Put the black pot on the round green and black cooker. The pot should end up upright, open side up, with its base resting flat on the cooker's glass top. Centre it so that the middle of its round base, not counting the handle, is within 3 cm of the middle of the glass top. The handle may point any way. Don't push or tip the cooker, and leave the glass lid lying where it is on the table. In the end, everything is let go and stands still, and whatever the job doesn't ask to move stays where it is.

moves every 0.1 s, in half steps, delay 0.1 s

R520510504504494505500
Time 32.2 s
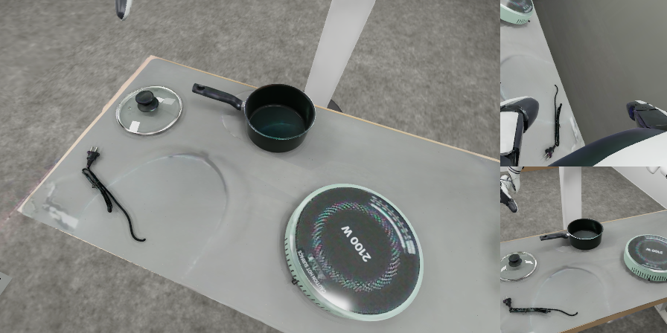C563 R431556362517536408445426461095e478585475

R539520509506488510500
R556528510510482515493
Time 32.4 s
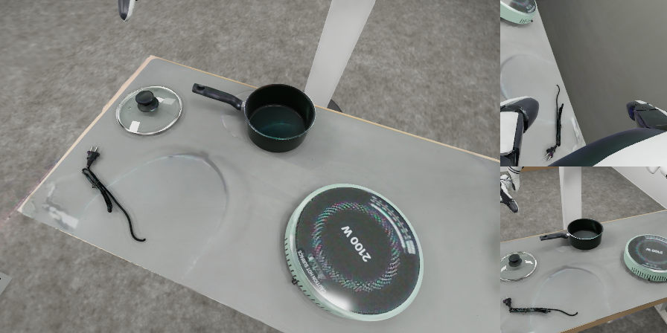C563 R433557362518538409448425459095e478584477

R563532512513480518493
R553528510512482516500
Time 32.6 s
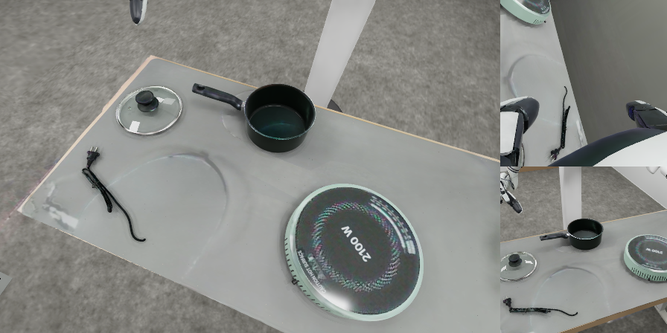C563 R439560363522542412455424453093e478582480

R553528510512480516494
R560532512513478518495
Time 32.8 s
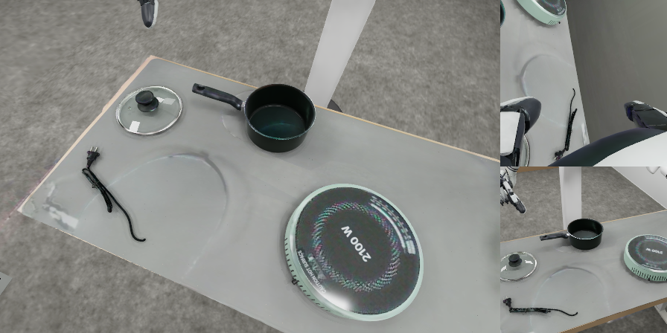C563 R446563365525548416465424446089e476579484

R548528509512484514500
R548528509510484515494
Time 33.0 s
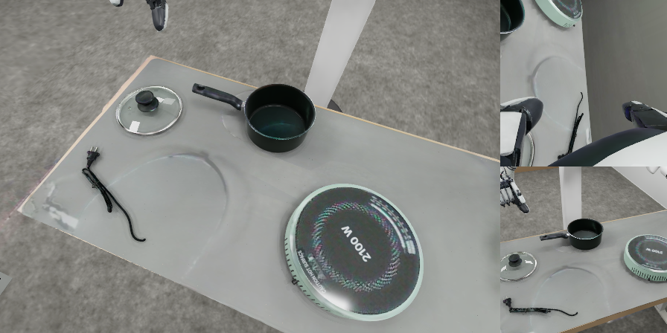C563 R451566366528553420472425441086e475576486

R557530511513478518494
R548524509510482515500
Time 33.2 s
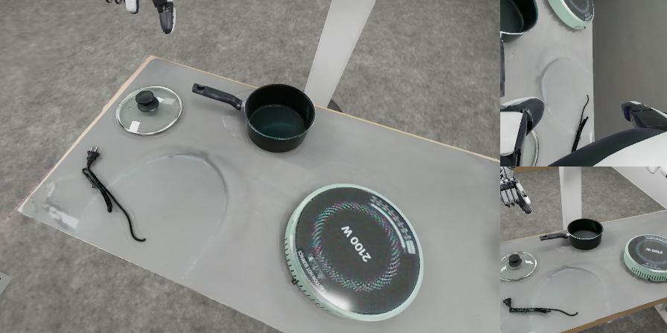C563 R455569366529556423479425437084e474575488

R548526509510482515494
R557532511513478518495
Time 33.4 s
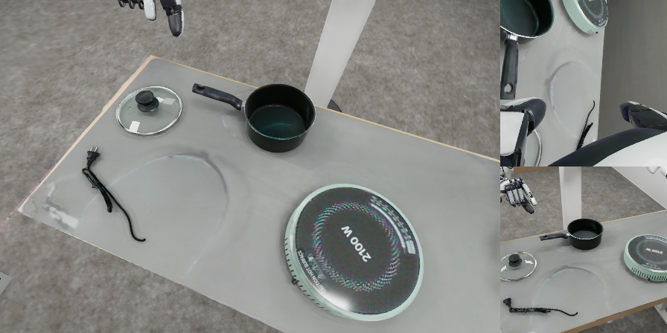C563 R459571367531561427487427433081e472572489

R549526508510482515500
R549526508510484515493
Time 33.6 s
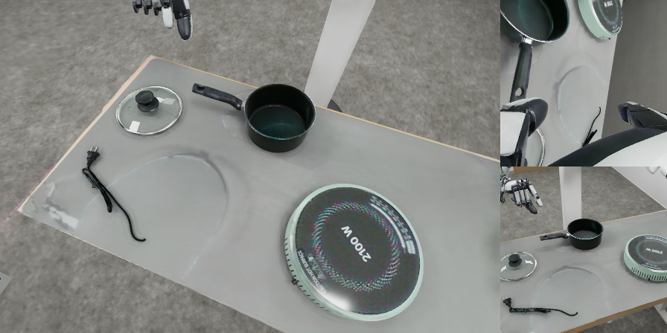C563 R466575369532566433498429429078e470569490

R556534510513480518494
R550528509510482515500
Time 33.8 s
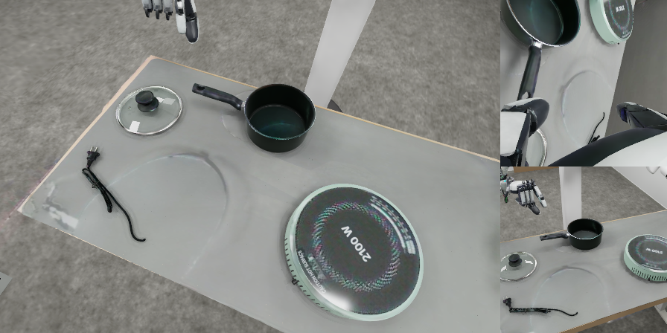C563 R470577369532570436504432427074e469568490

R548528509509482513495
R556534510512480516495
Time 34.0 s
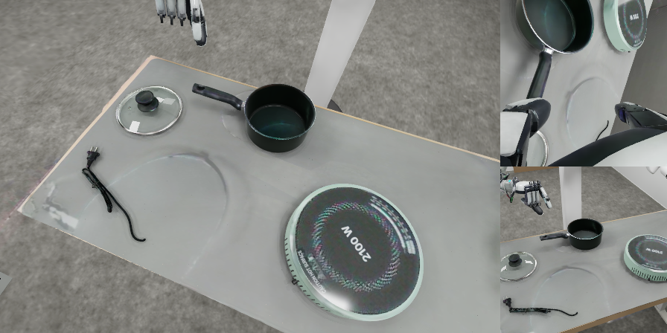C563 R475580370532574441512435425072e467566491

R553530510510482515500
R553532510510484515500
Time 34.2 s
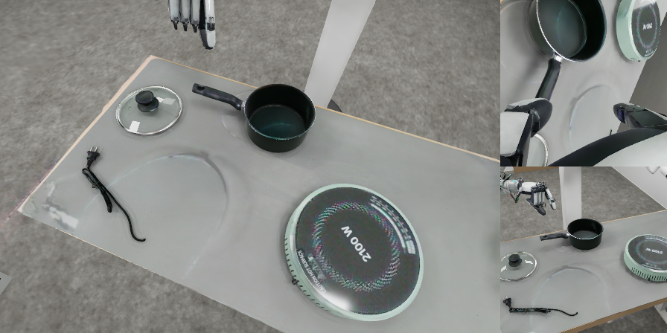C563 R480583371532578446521439424069e465564490

R555538508512482516500
R559538510510480515500
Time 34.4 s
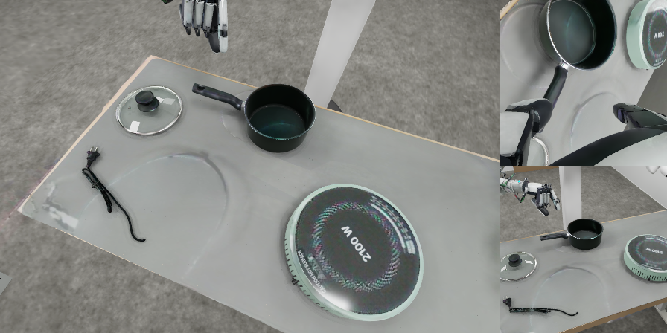C563 R486587372531581451528443423068e464562490

R558540509509484513500
R558542509509484513500
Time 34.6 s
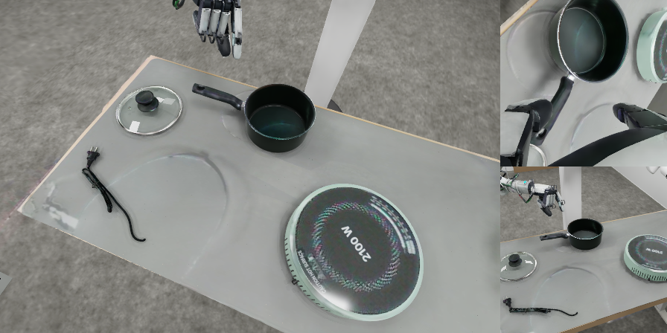C563 R491591373529585456536447423068e461561488

R553538507508486512500
R537526503505490509500
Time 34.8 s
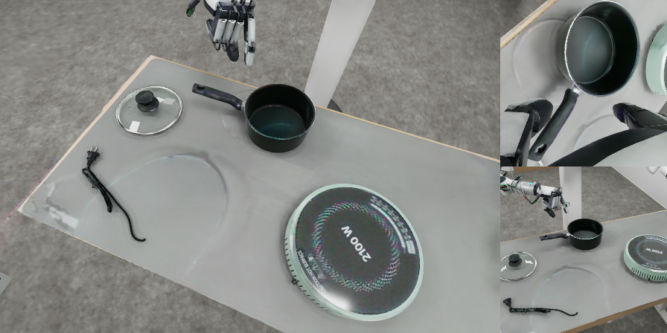C563 R497596374527588460542452423068e460560487

R527524501502492506500
R524524500502494506500
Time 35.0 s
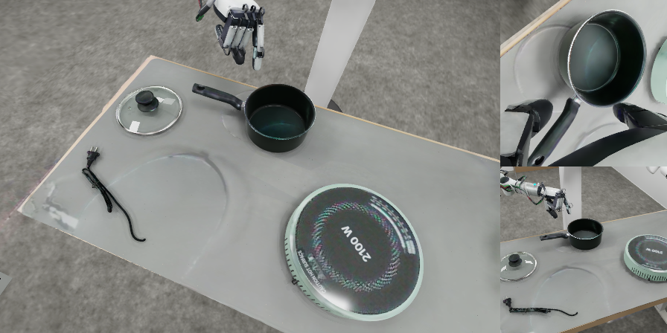C563 R501599375526589463546454424068e458560485

R524524500504496505500
R518518500501496504500
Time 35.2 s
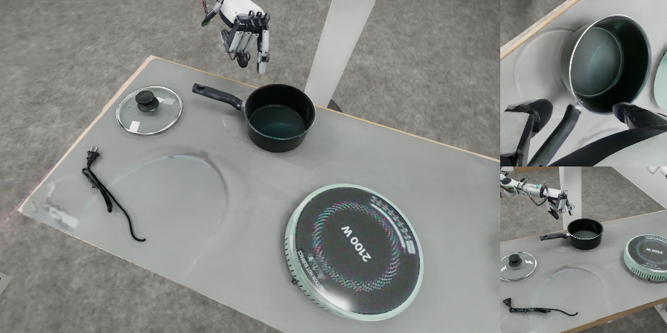C563 R503602375525590464548456424068e458561484

R514514498
R511512498501498502500
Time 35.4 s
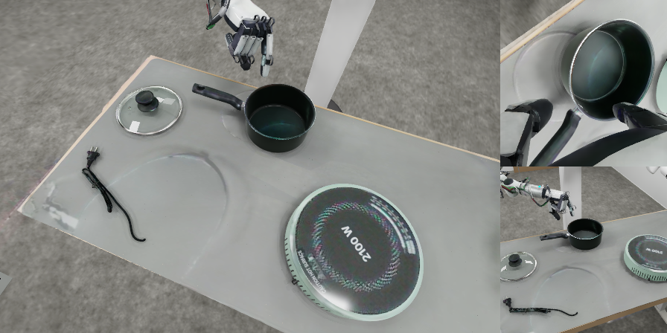C563 R505603375525590465550457425068e458561483

R509512498
R507510499501498502500
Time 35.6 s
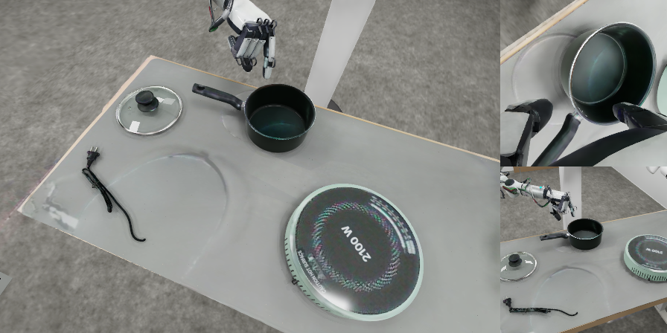C563 R507605375525591466551458425068e458562482

R508510501500496503500
R507512499
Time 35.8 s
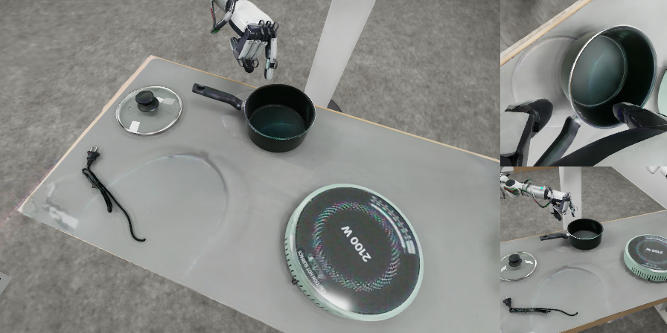C563 R507606375524591466552458425068e458562481

R504508499
R502502499
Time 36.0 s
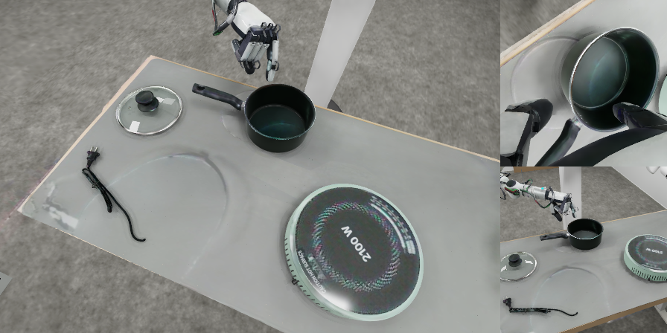C563 R508607375524591466553459426068e458563481

hold
hold
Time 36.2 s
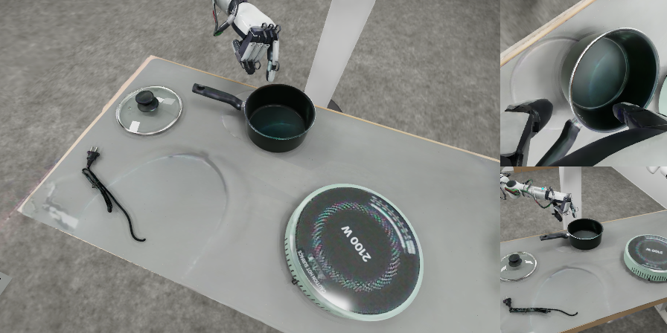C563 R508607375524591466553459426068e458563481

hold
R500526497501500502500
R502550496
R500538497
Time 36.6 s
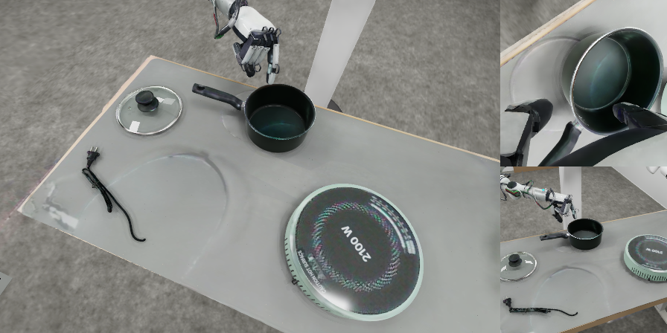C563 R508612375523591467553460426068e459565481

R502530496500502497489
R503534497500500500489
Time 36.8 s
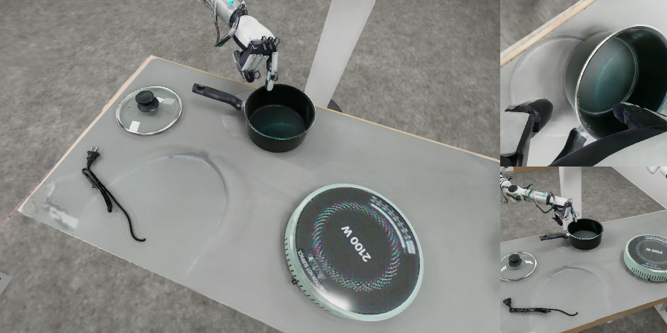C563 R508614375523591467553459426066e460567480

R503536497502500499492
R502528496
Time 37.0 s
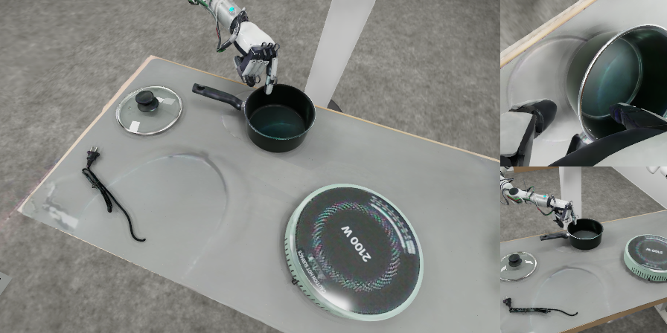C563 R509619374523592467553460425058e462570480

R500522497
R502518499
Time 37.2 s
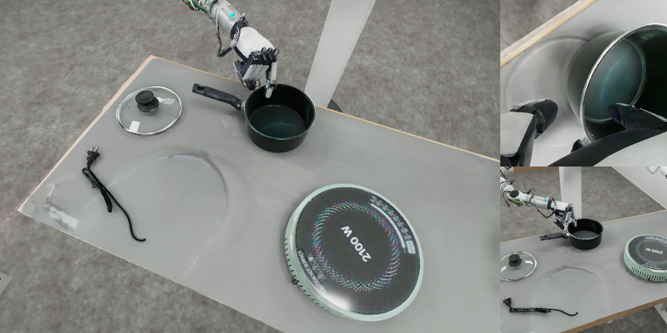C563 R509621374524591467553460425057e463571479

R502516499
R502516499
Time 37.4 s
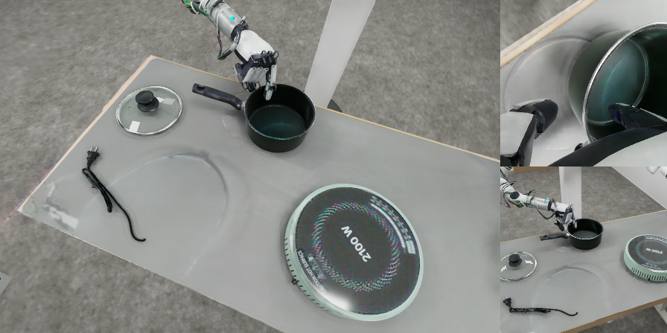C563 R509622374524591467553459425057e464572479

R502514499
R502514499
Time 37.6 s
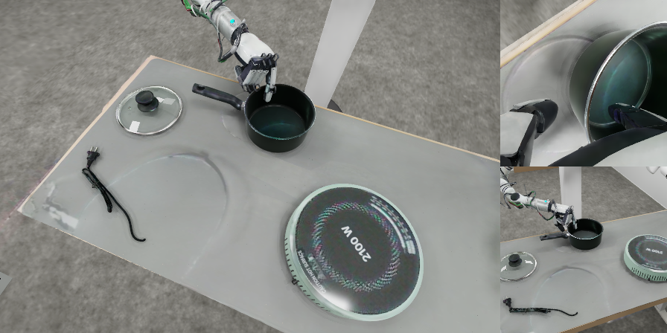C563 R509624374524591467553459425057e464573479

R502510499
R500504500500500500460
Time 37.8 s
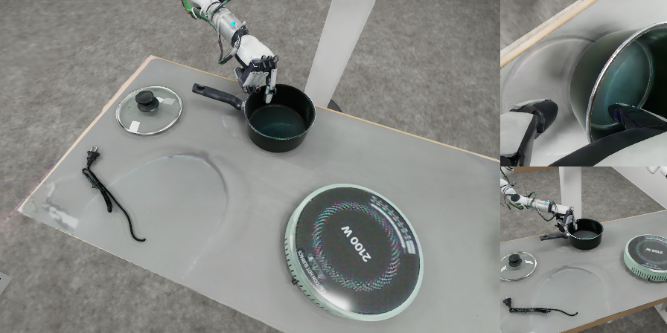C563 R509625374524591467553460425057e465574479

R500500500500500500460
R500500500500500500460
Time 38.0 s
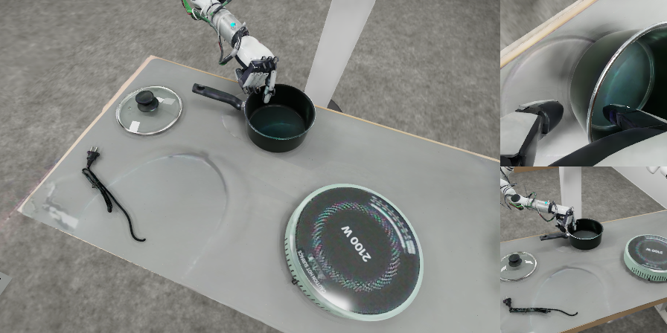C563 R509625374524591467553459425028e465574479

R500500500500500500475
R500500500500500500490
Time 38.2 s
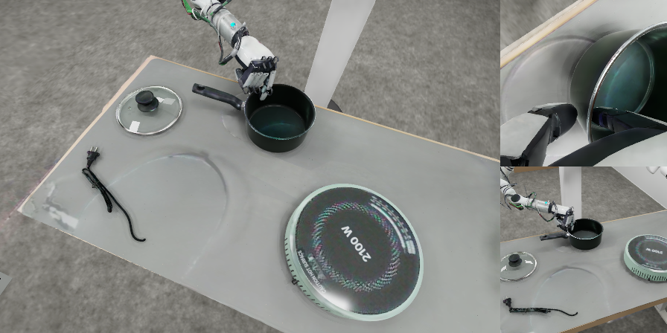C563 R509625374524591467553459425004e465574479

hold
hold
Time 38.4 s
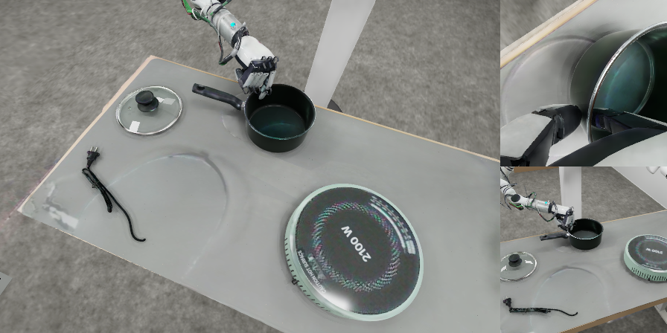C563 R509625374524591467553459425004e465574478

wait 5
R503486492
R507472483
R512452468
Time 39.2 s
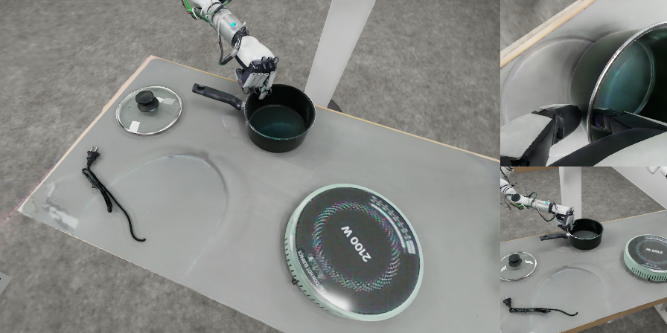C563 R509625373524592468552460424004e464574478

R520436459
R524432451494500502500
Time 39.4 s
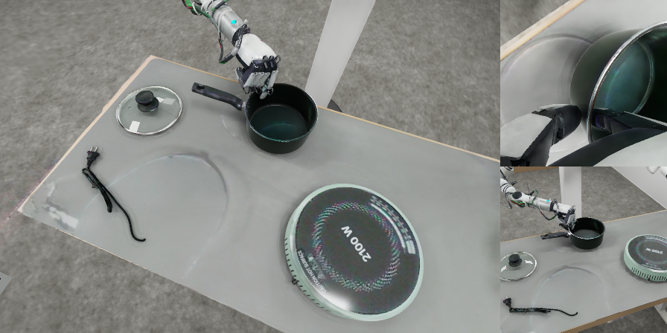C563 R511619369524592469552461424004e461572474

R525438447
R518458466
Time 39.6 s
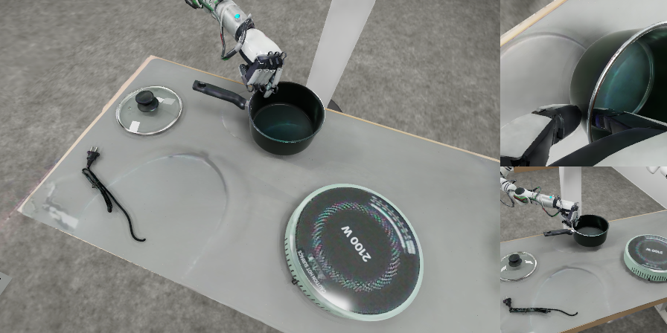C563 R513615366523592469551461424004e458571471

R505476485
R503492497
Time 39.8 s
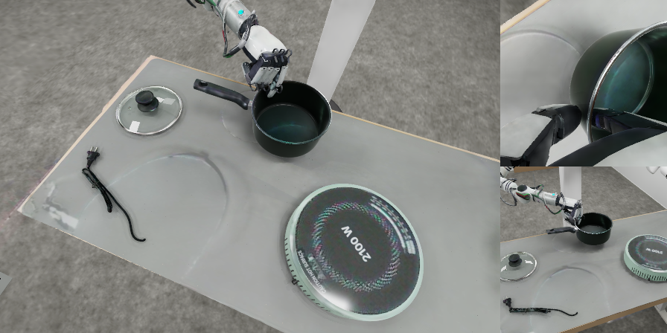C563 R514612363523592467552460424004e456570467

R502494499
R502494499
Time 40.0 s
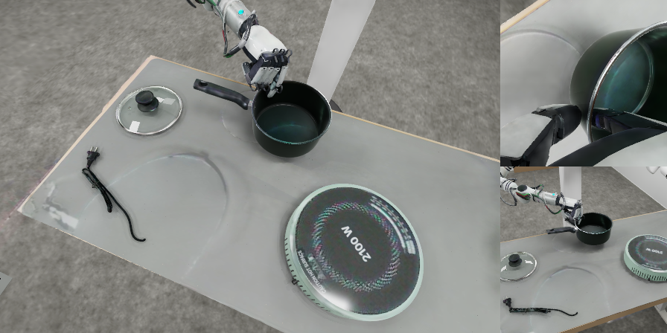C563 R514612363523592467552460424004e456570467

R502494499
R502494499
R502496499
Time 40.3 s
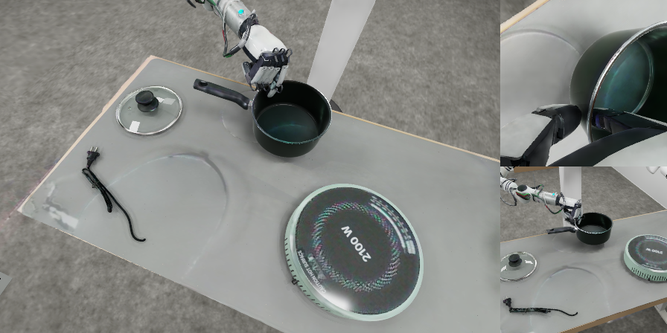C563 R514612363523592467552460424004e456570467

R502496499
hold
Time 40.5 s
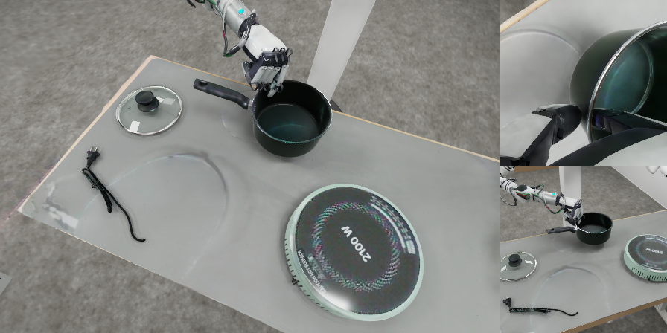C563 R514612363523592467552460425004e456570467

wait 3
R510486481502504499500
R521472463502506499500
R527462445496506501500
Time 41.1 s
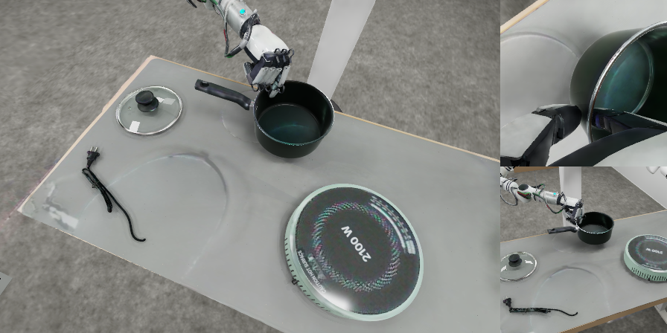C563 R516609360523592468550460423004e454569462

R527464437496508501500
R526466432497510503500
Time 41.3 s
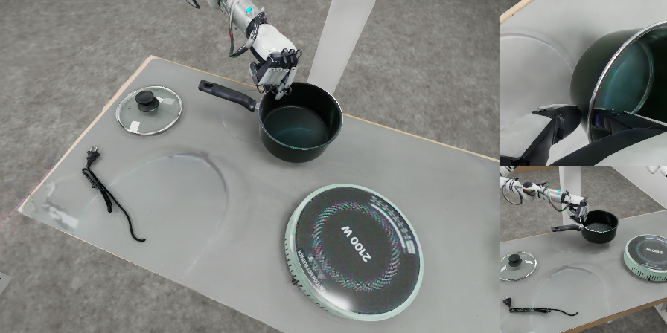C563 R519607356523592467548460422004e453568456

R514472451497506503500
R514474449494506502500
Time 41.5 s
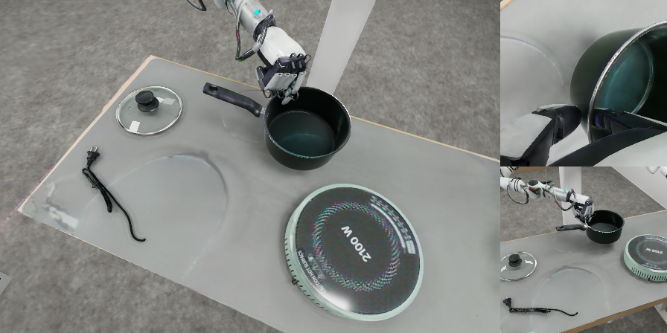C563 R522605350522592467546460421004e452567448

R523484441498508501500
R529482430498508501500
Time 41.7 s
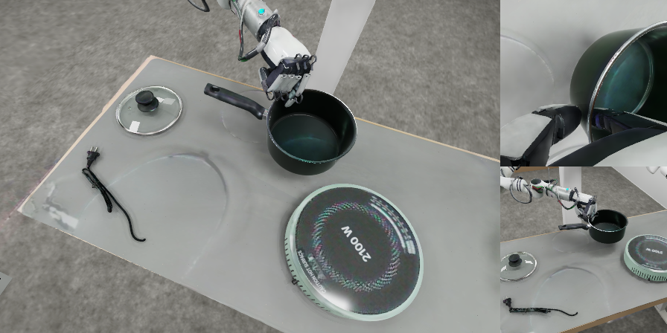C563 R524604346521592466545461420004e452567442

R518480447496506501500
R521486448496506501500
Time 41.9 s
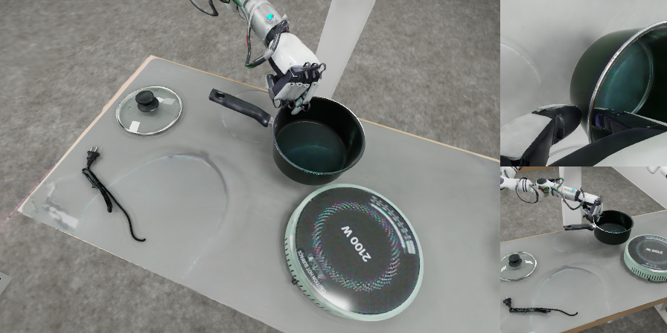C563 R527601339520592465543460419004e455568434

R527496440498508501500
R534492429499508498500
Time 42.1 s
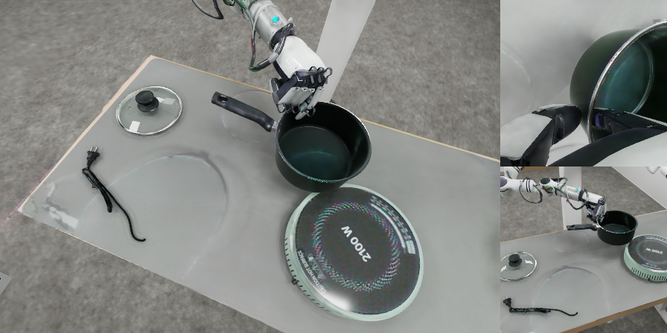C563 R529602334518592465541461418004e458569428

R522490452
R523494454498506501500
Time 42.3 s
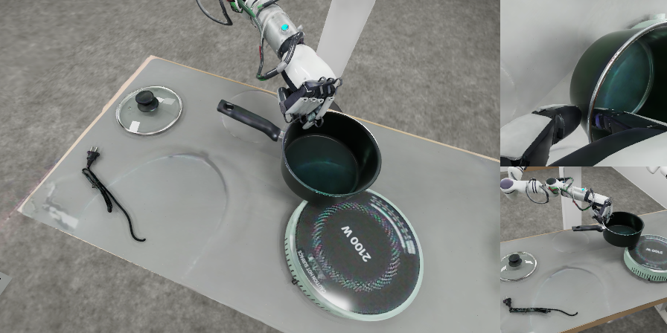C563 R532601329519592464540460417004e461570424

R528500441500508503500
R535498430498508501500
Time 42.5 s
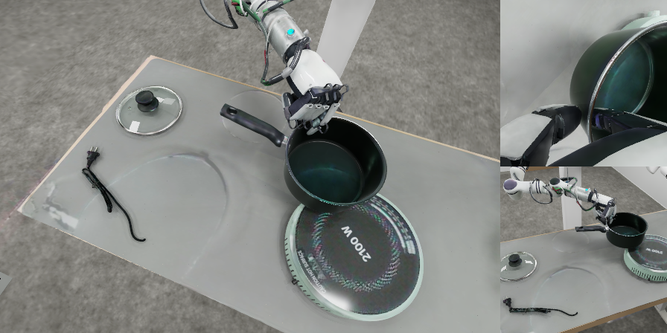C563 R534601325517592464538460416004e465570420

R523494454
R522498455498506501500
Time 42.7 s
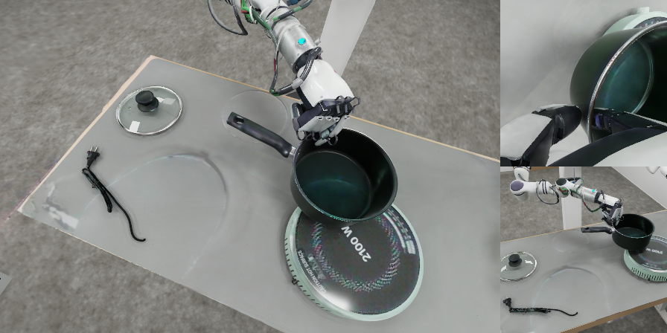C563 R538601318516592463536460416004e470571415

R527502442498508501500
R535502433498508501500
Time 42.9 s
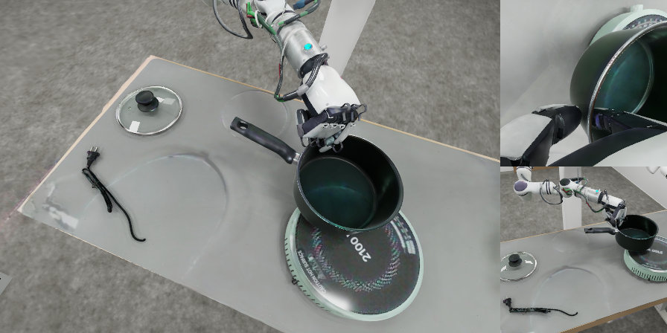C563 R540602312515592463533460414004e475572411

R526498454
R523500454
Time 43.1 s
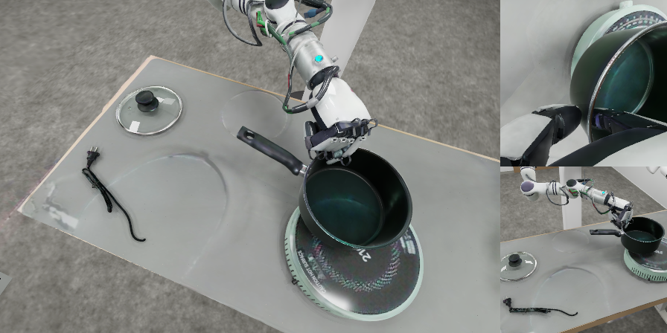C563 R542602308515592463532460414004e480572408

R524506445498502501500
R524506445
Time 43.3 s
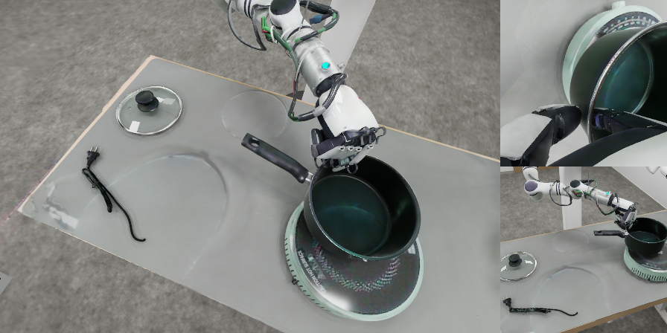C563 R544602304514592463531460414004e484572406

R524504458499502498500
R516502473
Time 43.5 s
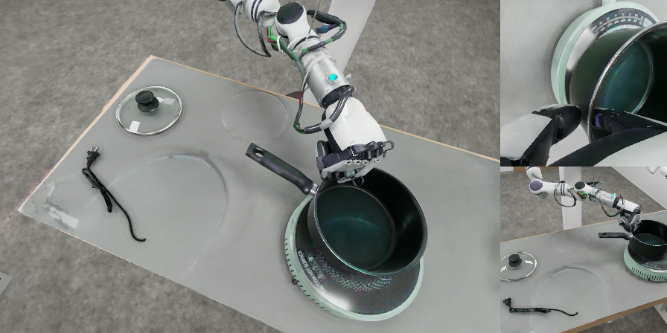C563 R547603297514592462530460414004e490571403

R513508481
R510512481
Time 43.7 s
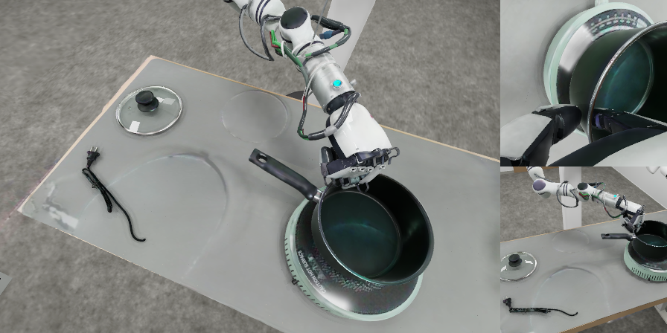C563 R547604296514591462530460414004e492571403

R511512482
R510510487
